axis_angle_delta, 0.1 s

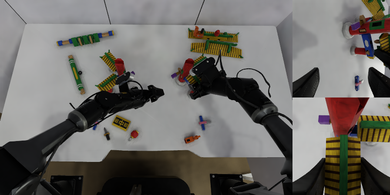R 375 -187 99, 41 29 -87, 60 -80 2, 43. L 327 -26 102, 33 -70 -64, 7 -65 75, 69. Camera 121 4 750, 29 0 -96, 0 -100 0

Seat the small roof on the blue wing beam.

right position: -0.1 0.1 -0.2; rotation: 0.00 0.73 0.69 0.5; gripper: 0.0
left gripper: 7.0
